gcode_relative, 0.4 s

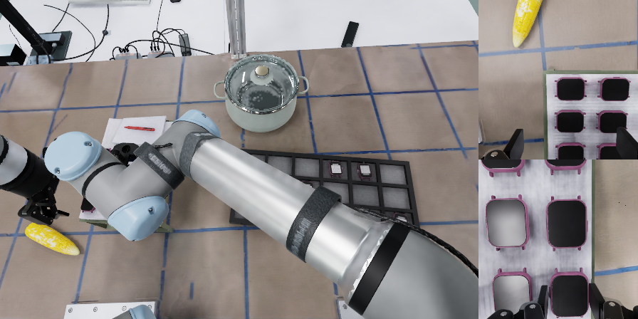R 354 239 159, 0 0 -100, -9 -100 0, 43. L 358 382 255, 0 0 -100, 100 -8 0, 88. Camera 178 -25 813, 41 4 -91, -2 -100 -5

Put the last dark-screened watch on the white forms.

T1 G91 G1 X-0.2 Y-0.2 Z30.0 A0.0 B0.0 C0.0 S83.5
